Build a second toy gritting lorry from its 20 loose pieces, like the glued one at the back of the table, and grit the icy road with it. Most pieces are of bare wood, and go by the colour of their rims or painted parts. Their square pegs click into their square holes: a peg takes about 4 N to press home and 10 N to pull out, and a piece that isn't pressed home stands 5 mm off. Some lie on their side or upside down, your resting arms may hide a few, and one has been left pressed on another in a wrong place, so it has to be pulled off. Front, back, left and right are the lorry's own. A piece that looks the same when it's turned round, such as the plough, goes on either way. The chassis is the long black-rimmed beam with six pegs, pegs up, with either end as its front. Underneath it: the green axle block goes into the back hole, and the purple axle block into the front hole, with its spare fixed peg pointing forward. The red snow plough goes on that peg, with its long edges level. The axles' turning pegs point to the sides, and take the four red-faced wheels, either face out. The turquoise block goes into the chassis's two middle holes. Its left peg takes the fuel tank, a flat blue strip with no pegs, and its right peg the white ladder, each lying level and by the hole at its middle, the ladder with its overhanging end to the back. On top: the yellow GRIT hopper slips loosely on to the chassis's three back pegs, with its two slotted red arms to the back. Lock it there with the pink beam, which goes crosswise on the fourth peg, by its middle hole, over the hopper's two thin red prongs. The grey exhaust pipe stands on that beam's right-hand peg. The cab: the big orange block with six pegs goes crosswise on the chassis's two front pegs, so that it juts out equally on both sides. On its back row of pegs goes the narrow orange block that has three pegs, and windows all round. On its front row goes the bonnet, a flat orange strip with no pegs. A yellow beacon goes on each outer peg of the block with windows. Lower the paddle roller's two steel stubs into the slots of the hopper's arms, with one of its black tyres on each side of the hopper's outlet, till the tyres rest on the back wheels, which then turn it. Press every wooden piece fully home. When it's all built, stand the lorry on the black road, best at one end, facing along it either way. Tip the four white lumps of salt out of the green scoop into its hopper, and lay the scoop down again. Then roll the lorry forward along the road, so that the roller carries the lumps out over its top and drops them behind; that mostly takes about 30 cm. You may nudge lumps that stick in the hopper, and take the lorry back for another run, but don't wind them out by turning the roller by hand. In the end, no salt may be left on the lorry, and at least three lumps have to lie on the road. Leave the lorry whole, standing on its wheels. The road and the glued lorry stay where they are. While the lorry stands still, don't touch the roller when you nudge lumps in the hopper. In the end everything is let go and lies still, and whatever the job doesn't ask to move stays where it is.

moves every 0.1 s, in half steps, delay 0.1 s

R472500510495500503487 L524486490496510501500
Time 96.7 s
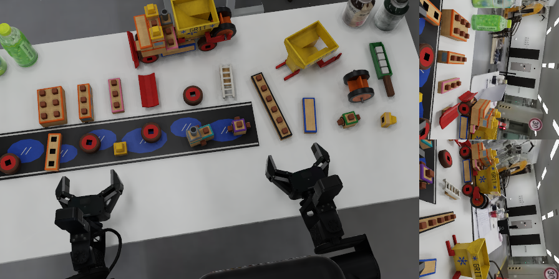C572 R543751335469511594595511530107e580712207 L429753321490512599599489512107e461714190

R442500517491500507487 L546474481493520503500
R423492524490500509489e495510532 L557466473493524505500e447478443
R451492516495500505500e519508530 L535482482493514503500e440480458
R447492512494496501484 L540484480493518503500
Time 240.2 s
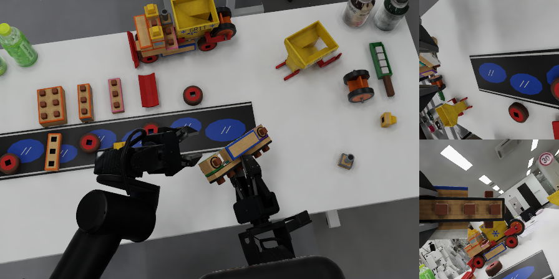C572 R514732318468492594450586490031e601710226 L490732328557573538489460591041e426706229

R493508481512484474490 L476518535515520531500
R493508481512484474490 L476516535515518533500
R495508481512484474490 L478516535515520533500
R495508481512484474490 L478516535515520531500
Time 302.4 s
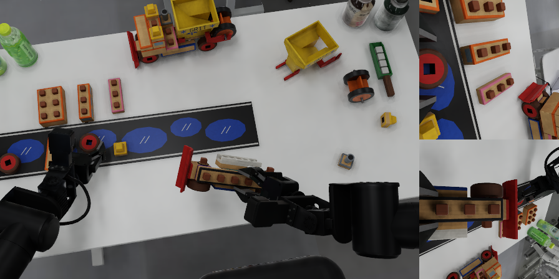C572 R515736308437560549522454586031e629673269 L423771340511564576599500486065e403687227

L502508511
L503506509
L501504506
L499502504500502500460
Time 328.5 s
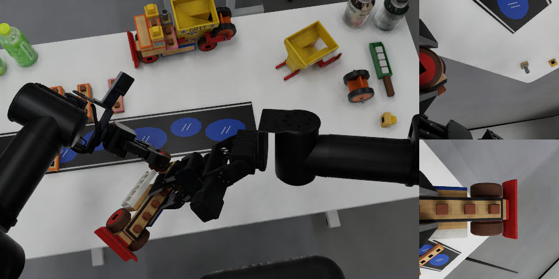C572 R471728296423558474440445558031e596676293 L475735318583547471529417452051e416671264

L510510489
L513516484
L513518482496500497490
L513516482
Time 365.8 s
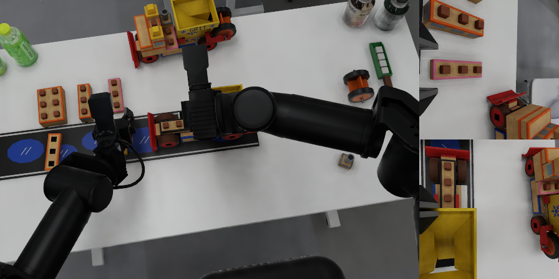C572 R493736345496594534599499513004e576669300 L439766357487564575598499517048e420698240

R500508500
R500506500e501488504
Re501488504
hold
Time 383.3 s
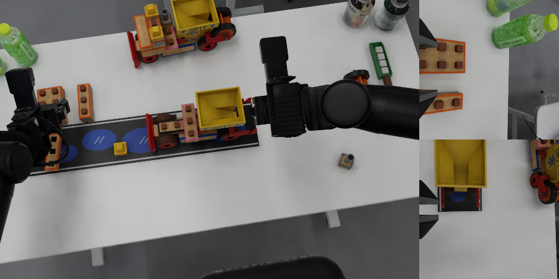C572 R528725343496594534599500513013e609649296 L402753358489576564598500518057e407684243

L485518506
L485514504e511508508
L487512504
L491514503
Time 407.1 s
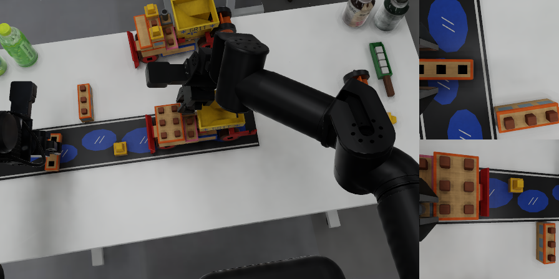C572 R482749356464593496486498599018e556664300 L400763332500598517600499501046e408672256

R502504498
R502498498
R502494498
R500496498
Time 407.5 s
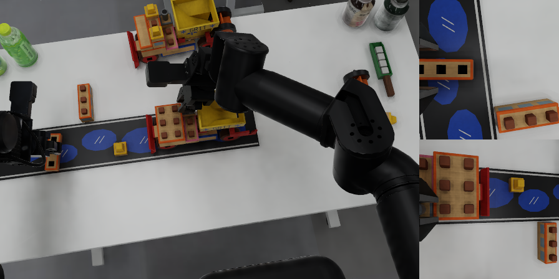C572 R482749355465593496486499599018e556664300 L400763332500598517600499501046e408672256

hold
R498496502
R498496502
R500496502
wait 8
R500502502500500500514 L500512502
R500504502500500500511 L501526504502498500500
R500500500500500500509 L505532505
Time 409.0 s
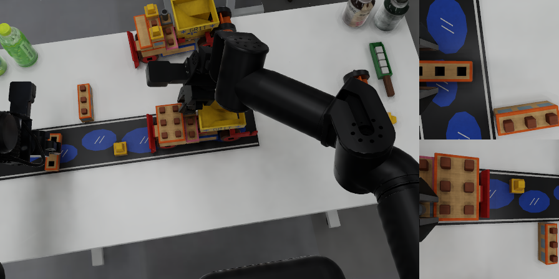C572 R483749356464593496486499599026e556664300 L399765333500598519600500501046e409672257

R503496496 L506534501
R511476498 L504528501
R520458501 L504524501
R519454505 L504520501
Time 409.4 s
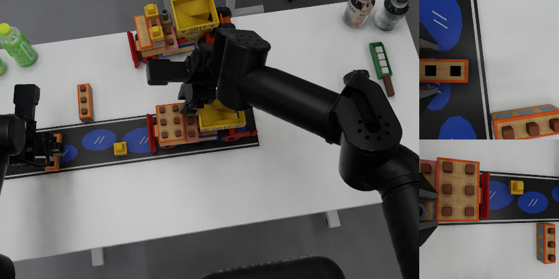C572 R484745355465593495486500599027e558662301 L399770334500598519600500502046e411674258

R516462503 L506514501
R512470500 L504510501
R508484499 L504508501
R506488499 L504506501
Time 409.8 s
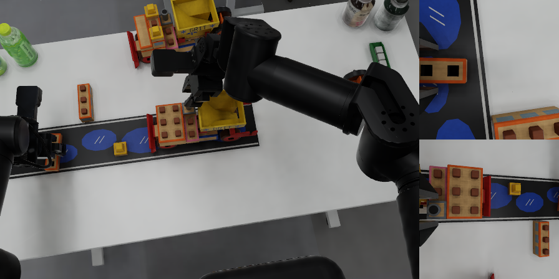C572 R486737356464593496486499599027e564658303 L399773334500598518600500502046e413675259

R509490497 L504504501
R508488499e514504500
R508490499
R505492495 L504504501
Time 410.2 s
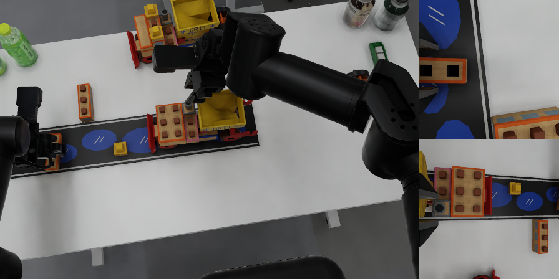C572 R488734357464593496486499599027e566657303 L400773334500598518600500502046e413675260

R507494497 L502504500
R506492499
R504496499 L500502500502500502460
L500502500502500502460
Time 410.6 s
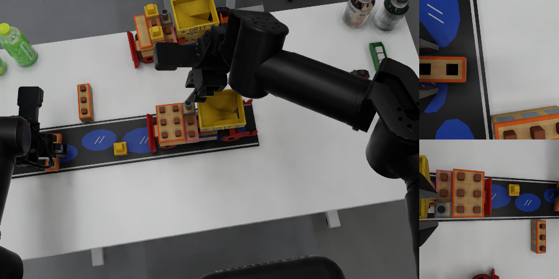C572 R488732356464593496486499599027e568656304 L400773334499598519600501502034e413675260

R503504496 L500502498500500500467
R503504496 L500502498500500500470
R500504498 L500502498500500500470
L500502498500500500470
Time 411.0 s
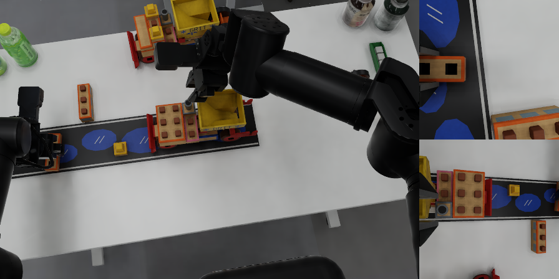C572 R489732356465593496486499599027e569657304 L400773334499598519600500502031e413675259

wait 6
R502496488496500510506 L525488494501496484490
R506494479491500519506 L551474488501492468490
R512492478490502525509 L557462489504490464490
R510492475490502525506 L556462491504490464490
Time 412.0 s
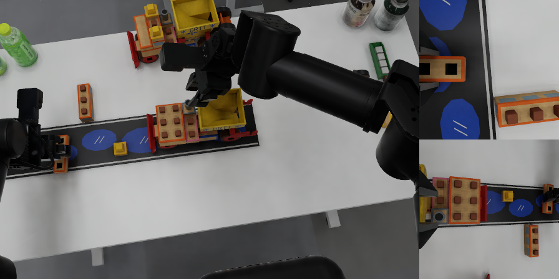C572 R489731352454589491486503599034e575659303 L409769332516597520598482506031e410675256

R508492473488502524509 L557464489504490462490
R508492475488502522507 L557464487504490462490
R508492475490502523510 L555464487502490464490
R508492475490502525507 L557464487502490464490
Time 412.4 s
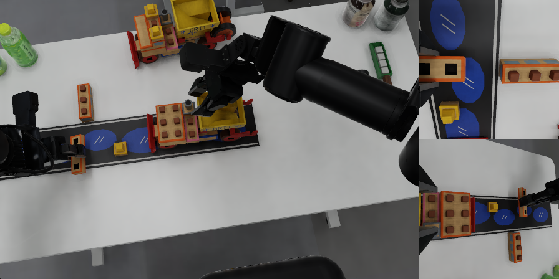C572 R490729348442580485486508599043e584663301 L420763330538590523590459512031e406676250

R510494475488502524510 L559462489504490462490
R510494475488502522507 L555464487504490462490
R508492473488502522510 L555466485502490464490
R508492473488502524507 L557466485502490464490
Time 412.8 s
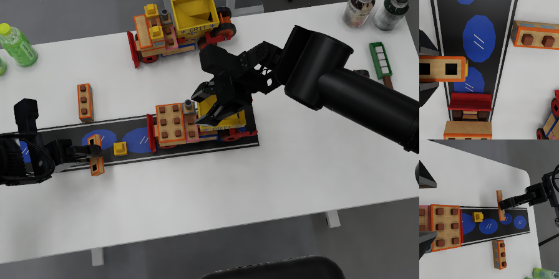C572 R491727342427566479485514598055e593668297 L434755327561573529572433517031e404679244

R510494473490502525509 L557466487504490464490
R510496473488502522506 L557468487504490462490
R510494473488502522509 L557468485502490462490
R508492475488502522507 L558468483502490464490
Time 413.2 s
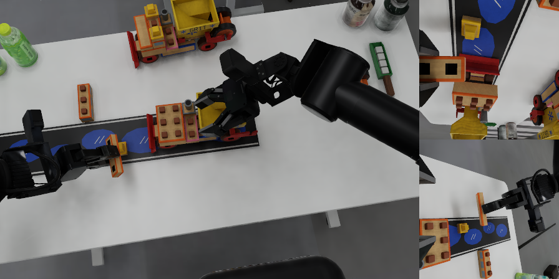C572 R492725336417550475483520597065e599674293 L447747324577553536550416520031e403683237

R510494473488502522510 L557466485502490464490
R510494473490502523507 L557466485502490464490
R510494473488502522510 L559466485504490462490
R510494473488502524507e513536468 L561466484504490462490
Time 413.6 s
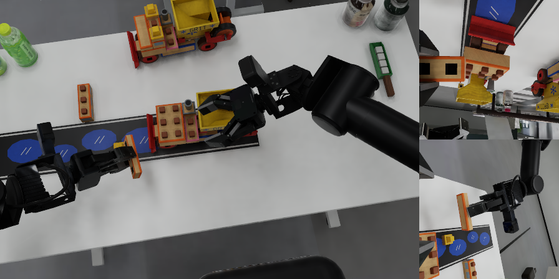C572 R493723331411536473481524595074e602678288 L457741322584534542527406521031e404687231

R510494473488502522510e511536467 L561468484502492462490
R510496475488504522507 L561466484502492462490e530540466
R510494475488502524509 L561466486502490462490e534542465
R510496473488502522506 L559464485502488462490
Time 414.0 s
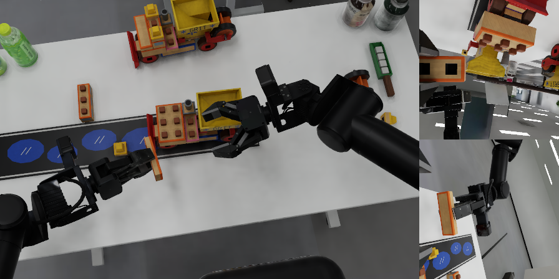C572 R495720325405514471476528593086e605685282 L471733319587506549495402520031e409695224

R510496475488502522509 L559464485502490462490
R508492473488502522507 L561464484502492462490
R505500485494502513505 L536478492502494478490
R503498484494500511507 L532480493503494480490
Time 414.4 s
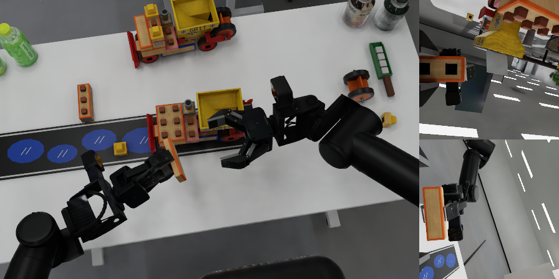C572 R496720321404500472473531591094e605689278 L481727316583487554473405518031e415701219

R504492487493502515506 L531472495504492476490
R505496485493502515500 L540476490502496476490
R504500490495500507500 L521486495500498486490
R501500492497500506506 L516488499502496488490
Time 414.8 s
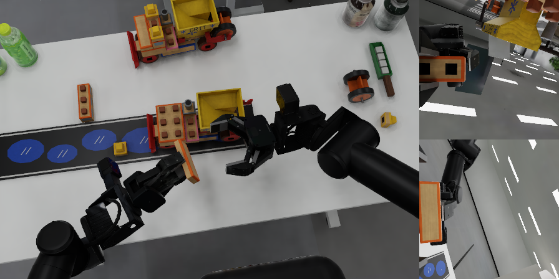C572 R497719318404490473471533590101e605692275 L488723315578474557459410516031e420705215

R503496494497502508505 L516484499502496488490
R501498492497502508500 L521486495502498488490
R501498492497500506500 L514488498502498490490
R501498494497500506500 L514490498502498490490
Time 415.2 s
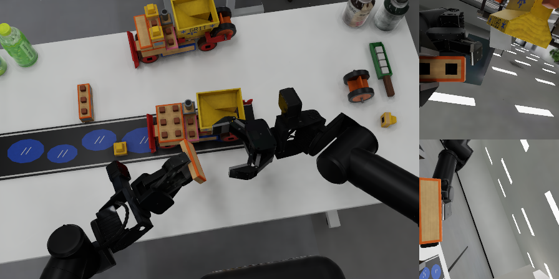C572 R498718317405485473470533589105e605694273 L491721314575468558452414514031e423707214

R503498496 L512488498502496490490
R503498494497500506500 L514490498501498492490
R503496494497500506500 L512490498501498492490
L506492501
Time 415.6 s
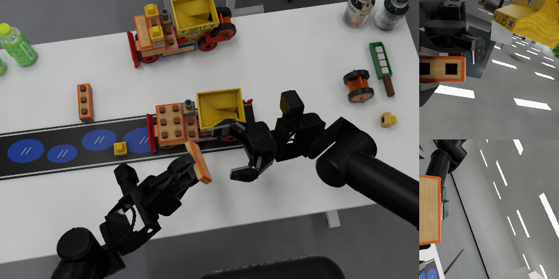C572 R498718316405482474469534589105e604695272 L493720314572464559447416513031e425708214

L504496501
L500496502
L500496502
L500496502
L500496502
L500496502
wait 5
R483498495
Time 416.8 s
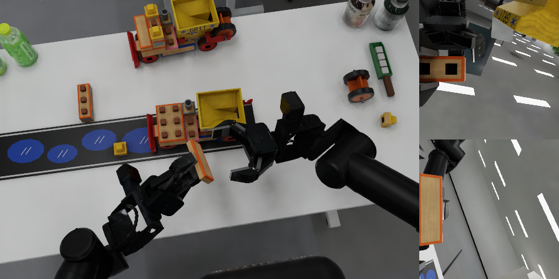C572 R498717315405481474468534589105e604695272 L493719314571462560446417512031e426709213

R471496493
R465494488
R471498489
R483498491502498498500
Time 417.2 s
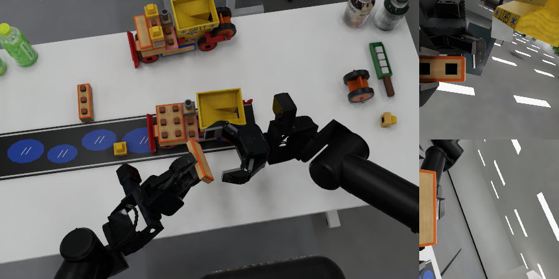C572 R493716314405480474469534589105e602696272 L493719314571462560446417512031e426709213

R487500494
R487498496
R483500493
R483498493
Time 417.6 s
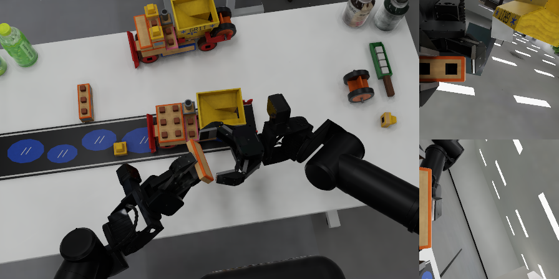C572 R490716314405481474469533589105e601696273 L493719314571462560446417512031e426709213

R485498493
R489500494
R489500494
R493500495498498498460
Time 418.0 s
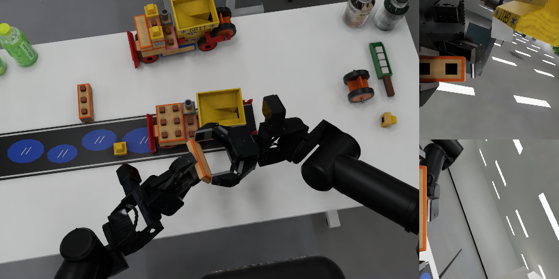C572 R488716313405481474469533589105e600696273 L493719314571462560446417512031e426709213

R496500497500498500460
R498502500500500500460
R498502500500500500460
R498502500500500498460
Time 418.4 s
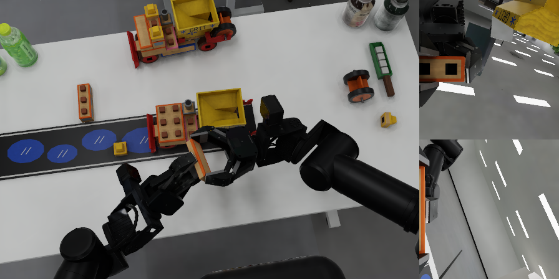C572 R488716313405481473468534589095e600696273 L493719314571462560446417512031e426709213

R500502500500500498460
hold
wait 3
L500500498500500500514
L500500500500500500511
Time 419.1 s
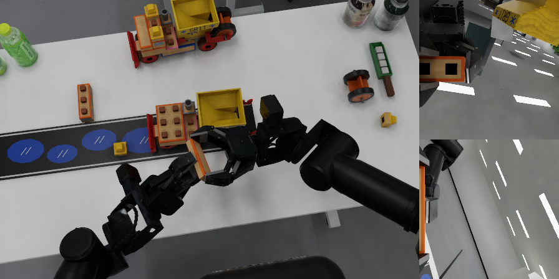C572 R488715313405482473469533589095e600696273 L493719314571462560445417512031e426708213

L496502497500500500509
L493506495
L471516479
L453528464
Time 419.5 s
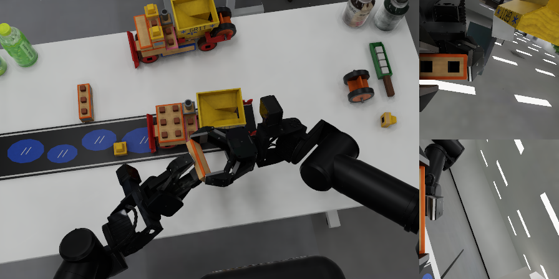C572 R488716312405482473469534589095e600696273 L492719312571461559445418512040e425708212

L463524476
R492508509505500493490 L464526494498498514500
R485516520509500485490 L453528504500498524500
R480518523511500482490 L444528519500498535500
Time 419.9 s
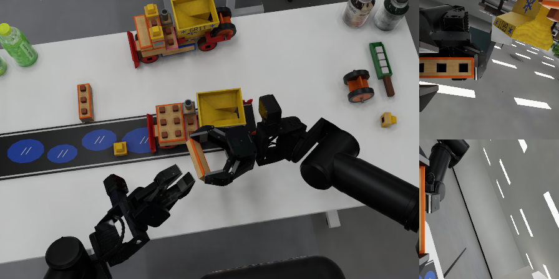C572 R487717314405486473470533590095e600695274 L485724309573466559450414512040e421706211

R478516523513500482490 L452526531500498536500
R480516523511500482490 L455520539502498537500
R480516523511498482490 L457518540502498539500
R480518521511498480490 L455518539502498539500
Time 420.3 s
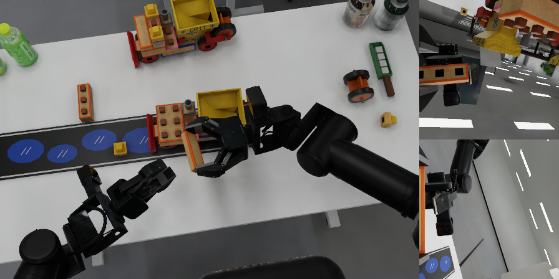C572 R483722319404504473475529592095e597692280 L475730315579489560477404513040e414700213

R478518523511500480490 L455516537504498539500
R478516523513500482490 L455518539504498539500
R478516521513498482490 L455516539502498537500
R480518521511498482490 L455516539502496537500
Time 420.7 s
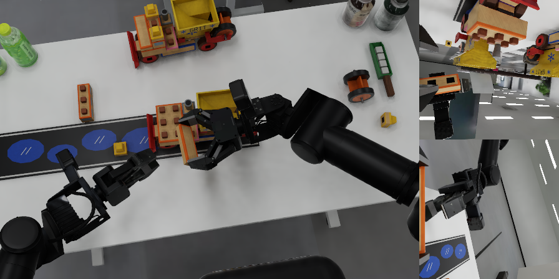C572 R480727324406520474479524595095e594688284 L467735322579511560504401512040e409696216

R478516523511500482490 L455516539502496537500
R478518523511500480490 L455516539502498537500
R478516523511498480490 L455516539502498539500
R480516523513500482490 L455518539502498539500
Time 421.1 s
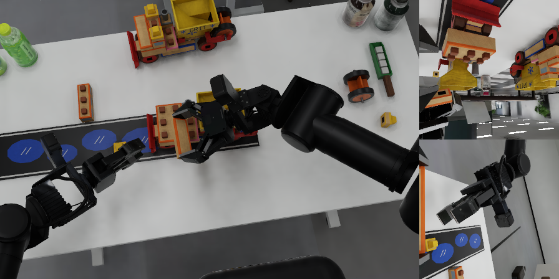C572 R476731329410535476482520596095e590685289 L458740329572532562531406512040e406693220

R480516523513500482490 L457518538502498537500
R480518521511498482490 L457516540502498537500
R478518523511498482490 L455518539502498537500
R478518523511500480490 L455516541502498537500e504498527
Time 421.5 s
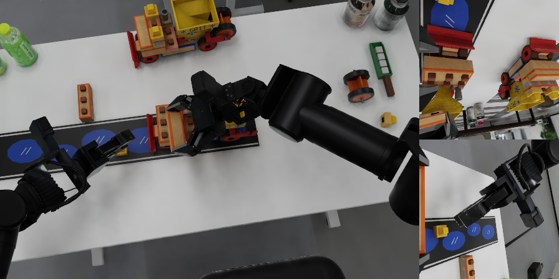C572 R473735334415549479484514598095e584681292 L450745336561549562555417512040e405691224

R478518521511500480490 L455518539500498536500
R478516521513498482490 L457514540502498535500
R480518523513500482490 L457516540502498537500
R480518523511500480490 L459516540502498537500
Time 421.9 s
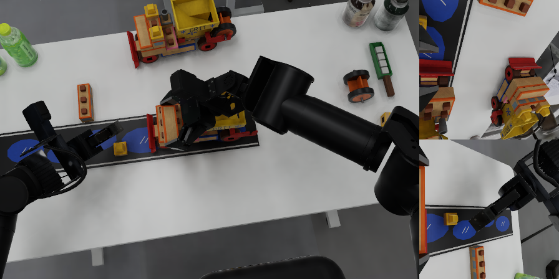C572 R470739338422561484486508599095e577678295 L442749342547563563573433512040e406690229

R480518521511498480490 L461516540502498537500
R478516523511498482490 L459516540500498536500
R480518523511500482490 L459516538500498535500
R483524515509500485490 L459514540502498535505
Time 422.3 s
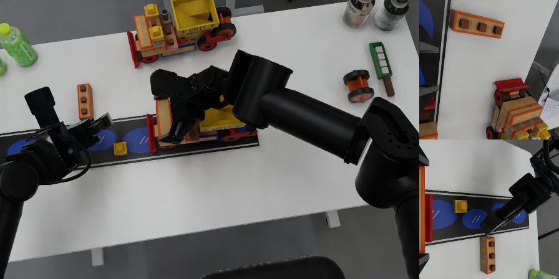C572 R466743344433573489487502599095e567675297 L432754350525574563590459513040e408689236

R489532508506500491490 L459516538502498537505
R496522501 L480508525501500520500
R499514496 L482506521501500518500
R497512495 L472512524500498522500
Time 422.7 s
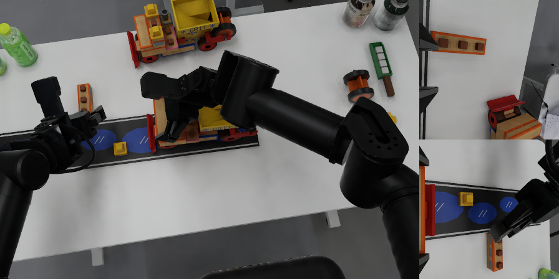C572 R465747345436576492487500599095e562674297 L426757354511576563596475513045e410689241

R497514495 L476512524500498522500
R497508495 L485504516502498512500
R497504495 L490502513501500508500
R497504495 L484506512500500512500
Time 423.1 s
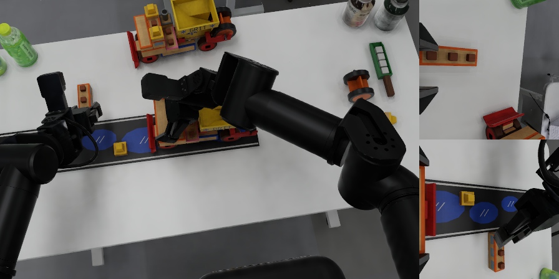C572 R465748345436576492487500599095e561675296 L422759358500577564598488514045e412689245

R497504495 L486504514500498512500
R497504493 L488504512500498510500
R499504496 L488502512503500509500
R498502498 L488504512500500510500
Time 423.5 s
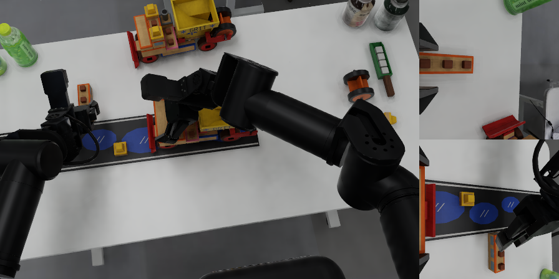C572 R465749345436576491487500599095e561675296 L420760360494577564599496514045e413688247

L488504510500498510500
L494500509
L497500504
hold
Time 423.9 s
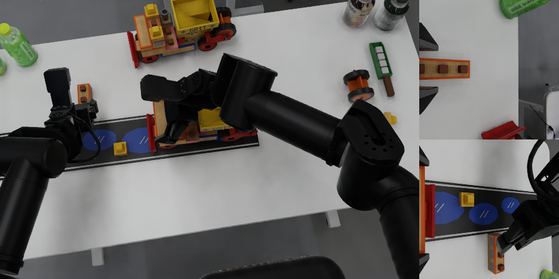C572 R465749345436576491487500599095e561675296 L418761361491577564599500514045e414688248

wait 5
R502502500
R504504501502502498490
R504508501
R504510501
R504510503
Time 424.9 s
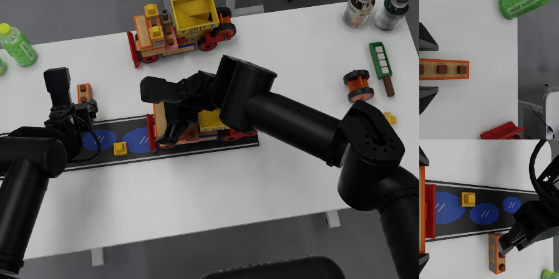C572 R465750345436577492487499599095e561675296 L418761361490576564599500515045e414688248

R502506500
R500504500
hold
R500504500
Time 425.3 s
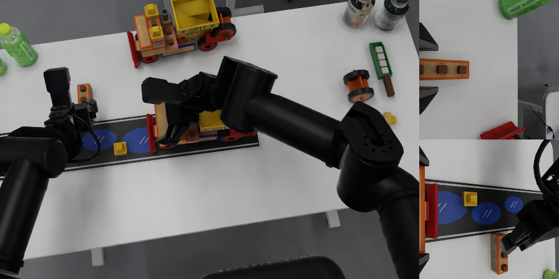C572 R465751345436577493487499599095e561676296 L418761361490576564599500515045e414688248

R502506500
R502508500
R504508501
R504510501
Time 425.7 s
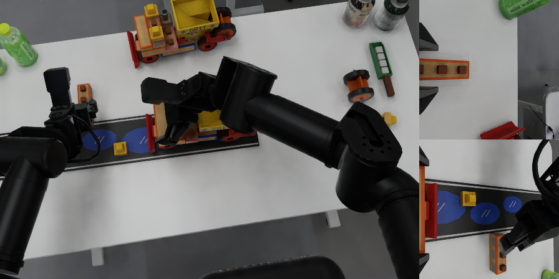C572 R465751345436576492487499599095e560676295 L418761361490576564599500515045e414688248

R506514501
R508514501
R510512502
R504506499
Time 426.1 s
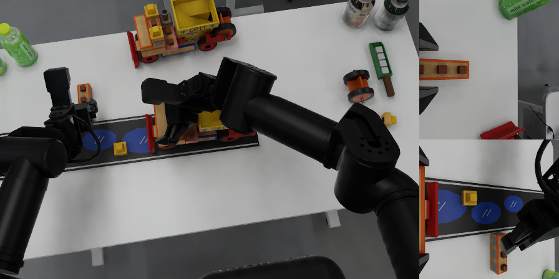C572 R465752345436576493487499599095e560676295 L418761361490576564599500515045e414688248

hold
hold
R502508500
R502512500
R505520497
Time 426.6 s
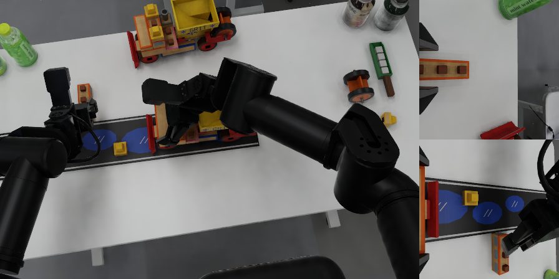C572 R465753345436576493487499599095e560677295 L418761361490576564599500515045e414688248

R511528496498500498490
R515532494
R517534495497502493490
R515528494497502493490
